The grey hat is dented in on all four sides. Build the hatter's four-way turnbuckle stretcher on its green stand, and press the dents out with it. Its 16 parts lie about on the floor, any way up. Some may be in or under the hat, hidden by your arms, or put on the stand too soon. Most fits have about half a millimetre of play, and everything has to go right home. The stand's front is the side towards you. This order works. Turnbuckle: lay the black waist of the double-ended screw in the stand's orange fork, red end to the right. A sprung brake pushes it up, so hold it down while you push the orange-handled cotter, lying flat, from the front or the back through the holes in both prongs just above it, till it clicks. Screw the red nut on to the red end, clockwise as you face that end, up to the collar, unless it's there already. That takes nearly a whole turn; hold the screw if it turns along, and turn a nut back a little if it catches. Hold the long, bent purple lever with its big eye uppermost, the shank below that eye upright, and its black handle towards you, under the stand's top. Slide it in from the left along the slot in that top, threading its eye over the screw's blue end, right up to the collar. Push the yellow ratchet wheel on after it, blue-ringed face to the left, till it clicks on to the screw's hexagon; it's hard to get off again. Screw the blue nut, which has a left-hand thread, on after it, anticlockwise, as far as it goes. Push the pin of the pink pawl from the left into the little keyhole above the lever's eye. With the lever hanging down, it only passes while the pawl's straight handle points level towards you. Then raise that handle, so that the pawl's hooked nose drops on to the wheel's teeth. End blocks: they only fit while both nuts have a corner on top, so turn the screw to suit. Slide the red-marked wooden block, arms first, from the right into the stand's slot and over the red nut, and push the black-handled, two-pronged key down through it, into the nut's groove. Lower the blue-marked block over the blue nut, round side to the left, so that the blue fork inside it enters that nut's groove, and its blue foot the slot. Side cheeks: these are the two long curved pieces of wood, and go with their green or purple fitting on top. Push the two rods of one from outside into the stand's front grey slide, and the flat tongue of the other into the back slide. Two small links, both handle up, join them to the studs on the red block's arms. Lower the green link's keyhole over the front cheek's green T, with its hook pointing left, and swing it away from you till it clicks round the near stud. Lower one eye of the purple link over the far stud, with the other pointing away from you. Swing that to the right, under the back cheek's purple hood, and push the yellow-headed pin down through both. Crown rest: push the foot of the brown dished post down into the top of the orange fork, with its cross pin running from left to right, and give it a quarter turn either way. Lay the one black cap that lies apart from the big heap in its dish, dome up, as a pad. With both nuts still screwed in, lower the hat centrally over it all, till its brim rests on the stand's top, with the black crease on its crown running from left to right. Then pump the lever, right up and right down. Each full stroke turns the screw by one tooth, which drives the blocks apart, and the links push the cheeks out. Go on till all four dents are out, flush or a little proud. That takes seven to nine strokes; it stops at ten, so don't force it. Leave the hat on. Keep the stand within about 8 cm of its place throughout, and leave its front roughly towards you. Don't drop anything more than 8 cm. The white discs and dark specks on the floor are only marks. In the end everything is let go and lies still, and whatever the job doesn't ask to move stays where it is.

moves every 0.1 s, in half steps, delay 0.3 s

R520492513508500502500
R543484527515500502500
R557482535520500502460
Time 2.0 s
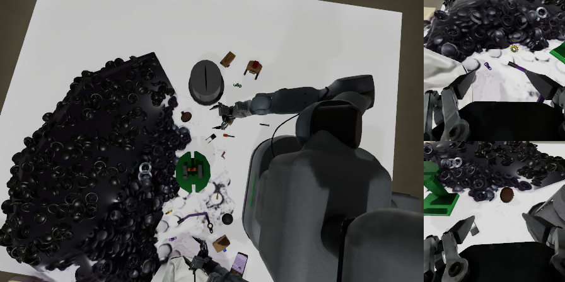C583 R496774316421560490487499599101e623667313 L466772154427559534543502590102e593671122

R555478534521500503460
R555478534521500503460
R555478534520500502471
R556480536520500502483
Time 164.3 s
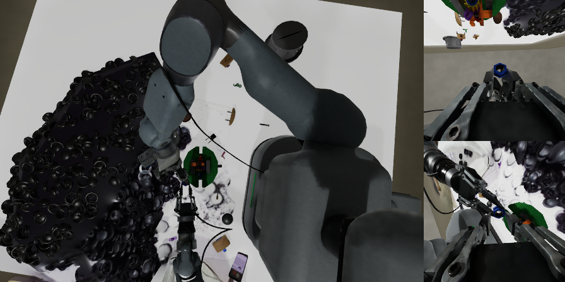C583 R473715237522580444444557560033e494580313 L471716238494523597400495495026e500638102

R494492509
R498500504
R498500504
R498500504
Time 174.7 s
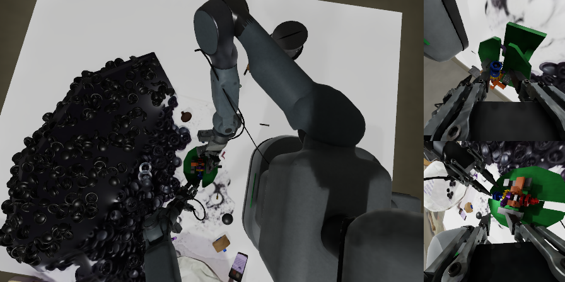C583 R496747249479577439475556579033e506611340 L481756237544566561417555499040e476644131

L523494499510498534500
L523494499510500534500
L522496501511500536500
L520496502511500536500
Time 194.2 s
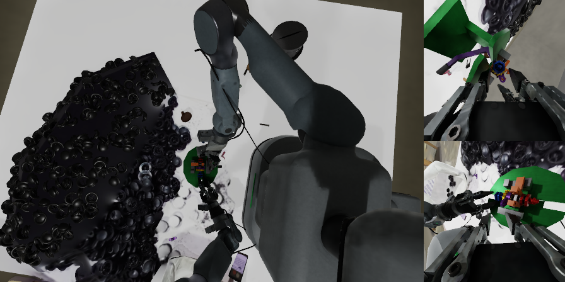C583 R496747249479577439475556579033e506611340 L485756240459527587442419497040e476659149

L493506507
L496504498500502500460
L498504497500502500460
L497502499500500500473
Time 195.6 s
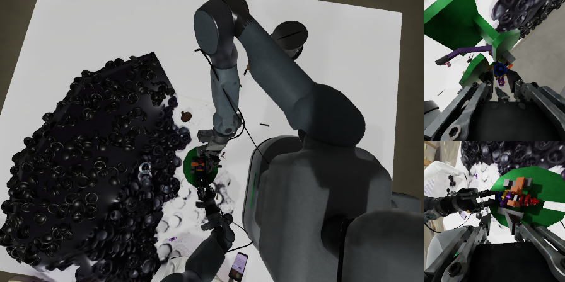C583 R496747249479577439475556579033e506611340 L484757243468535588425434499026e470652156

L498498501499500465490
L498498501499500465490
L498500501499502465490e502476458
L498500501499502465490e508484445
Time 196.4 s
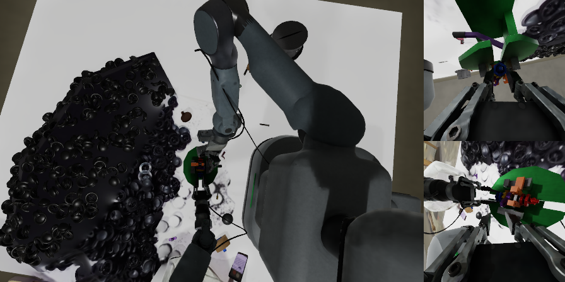C583 R496747249479577439475556579033e506611340 L484757243493548587401483501026e467638149

L497500502501500464490
L497502502501500464490
L496502500500500467490e521524463
L496502500500502467490e527532457
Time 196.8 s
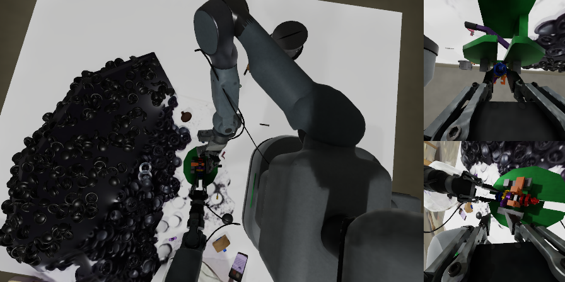C583 R496747249479577439475556579033e506611340 L484757243507549587401511502026e468637143

L497502502501500464490
L496504500499500465490
L496504500499500465490e514530496
L496504500499500465490e514534500
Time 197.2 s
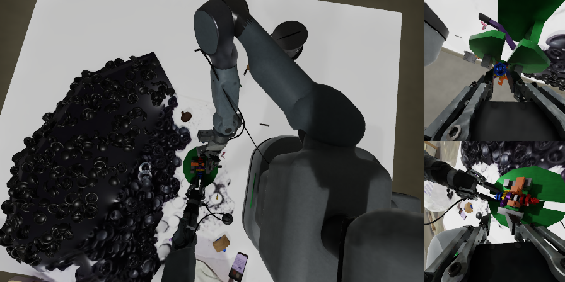C583 R496747249479577439475556579033e506611340 L484757244521545587407537503026e471641139

L496504500499500465490
L496504500499500465490
L496506500499500465490
L496506500499500465490
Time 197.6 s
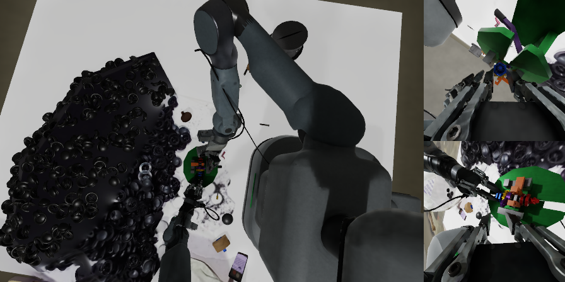C583 R496747249479577439475556579033e506611340 L485756244532538587421561503026e473647139

L496506500499500465490
L494506499500500481490
L496506498
L497504499
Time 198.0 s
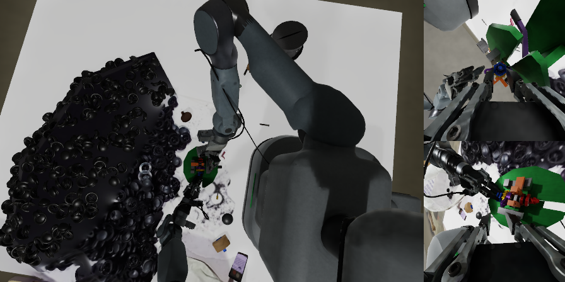C583 R496747249479577439475556579033e506611340 L485756244542528586441580503026e474653144

hold
hold
L499502498498500501516
L499502498498500501516
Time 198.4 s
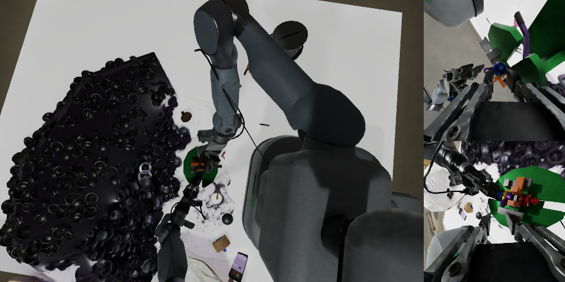C583 R496747249479577439475556579033e506611340 L484757244543526586445583503026e475656146

L499500498500500500513
hold
hold
hold
hold
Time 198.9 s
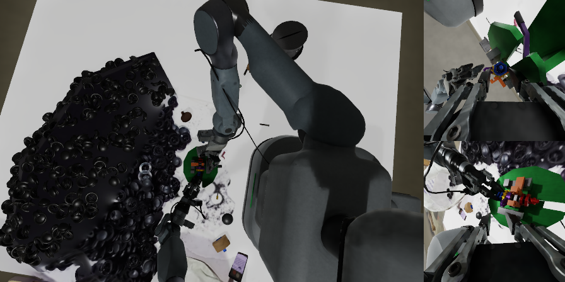C583 R496747249479577439475556579033e506611340 L484757244543526586445583503040e475655146

L494498487498502511500
L491494478496504519500
L492490479495504515500
L502490492497504521500
L505492497498504530500
L509488499497504533500
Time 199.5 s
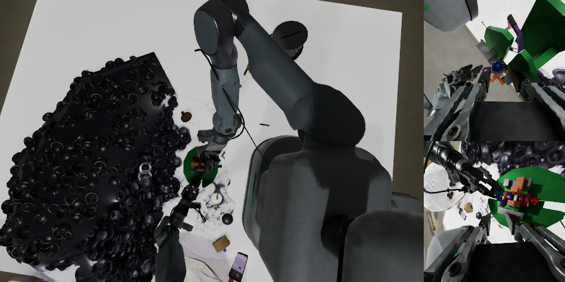C583 R496747249479577439475556579033e506611340 L482757241542532585438578502040e474651143

L511490502495504534500
L515488505497504533500
L517488504497504533500
L515490502495502534500
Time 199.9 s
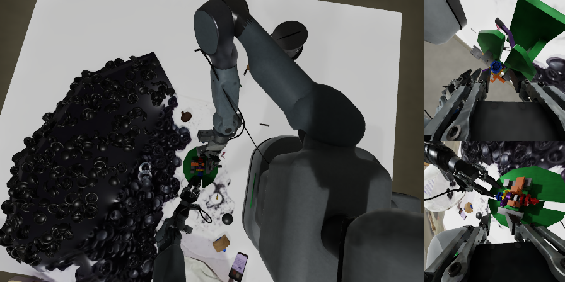C583 R496747249479577439475556579033e506611340 L481757240535544583421562500040e472643139

L514490503497502533500e502472480
L517490504497502533500e504478481
L514490503495500534500
L518488505496502531500
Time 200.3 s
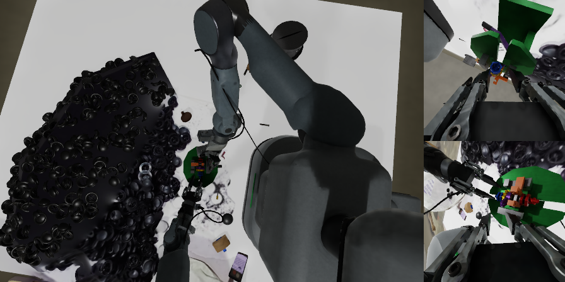C583 R496747249479577439475556579033e506611340 L482756240523555581408539500040e470635136

L517492501496502531500
L515498505494500532500
L516502511494500532500
L518500510497502518500
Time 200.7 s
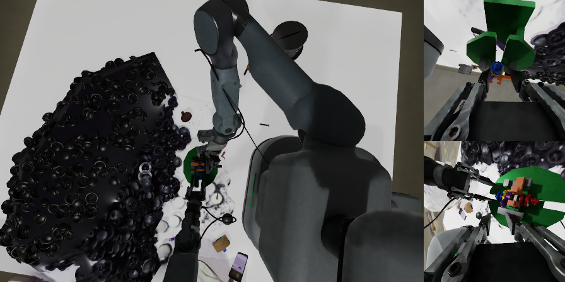C583 R496747249479577439475556579033e506611340 L482755240508562578401513499040e470632134

L517498504e504508495
L506498501e505504492
L504498502
L504498502
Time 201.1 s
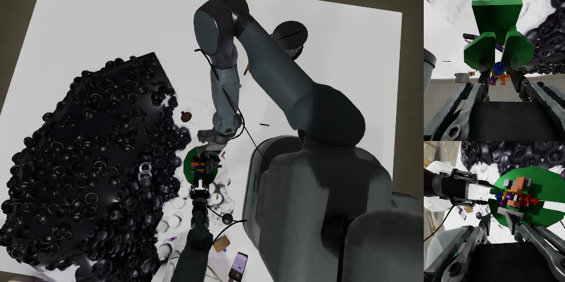C583 R496747249479577439475556579033e506611340 L484756241496565576400495499040e470632135

L504498502
L504496502
L504496502
L501498502
L501498502
hold
